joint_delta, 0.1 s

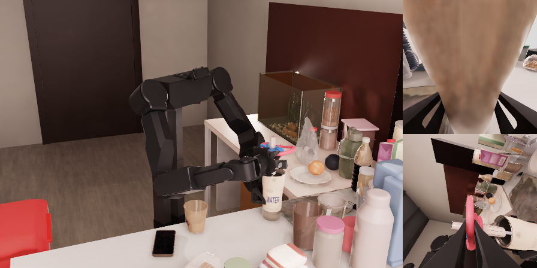R joints -39 14 19 -81 -113 -12 70, 623 -32 305, 6 100 4, 22 3 -98, 13. L joints 22 -23 -63 88 35 28 11, 584 23 81, 89 -46 -1, -46 -89 -2, 76. Torso joints 35. Base. Camera 1376 -1250 896, -64 69 -34, 73 68 0

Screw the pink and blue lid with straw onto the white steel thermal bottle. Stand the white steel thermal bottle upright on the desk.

R506501503510504505500487 L494510500507495517491497 B500500500
